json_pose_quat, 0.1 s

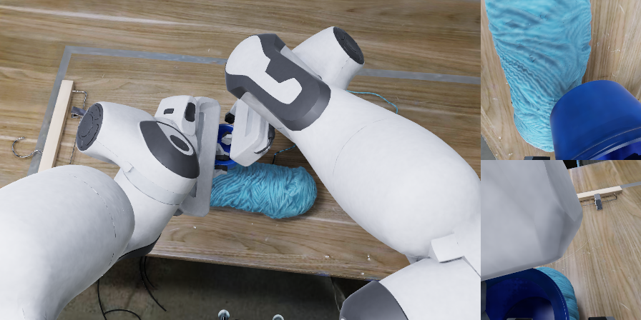R 507 83 190, -17 62 -77, 98 -1 -22, 34. L 437 90 187, 18 -59 -78, 97 -1 23, 10. Camera 108 24 1040, 37 4 -93, 10 -100 0
{"right": {"position": [0.507, 0.083, 0.190], "rotation": [0.302, -0.692, -0.637, -0.157], "gripper": 0.034}, "left": {"position": [0.437, 0.090, 0.187], "rotation": [0.295, 0.696, 0.639, -0.143], "gripper": 0.010}}

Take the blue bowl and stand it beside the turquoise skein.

{"right": {"position": [0.513, 0.052, 0.221], "rotation": [0.303, -0.691, -0.639, -0.153]}, "left": {"position": [0.436, 0.104, 0.187], "rotation": [0.296, 0.694, 0.640, -0.144], "gripper": 0.000}}
